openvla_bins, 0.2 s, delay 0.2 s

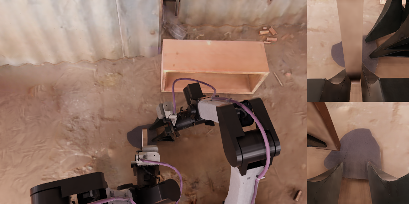R -1 109 880, -94 31 15, -21 -86 46, 39. L -29 151 832, -7 -81 58, 100 -4 7, 13. Camera 864, 1 -43 -90

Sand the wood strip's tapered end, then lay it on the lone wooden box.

139 121 125 144 129 139 205 134 122 134 111 152 128 0
